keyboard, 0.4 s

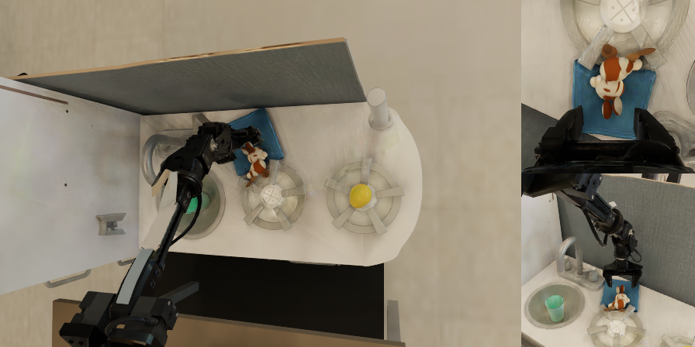R -254 664 66, 1 100 9, -87 5 -48, 55. Camera 732, -31 95 2, 95 31 0

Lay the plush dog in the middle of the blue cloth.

> d6 f2 s8 k1 e6
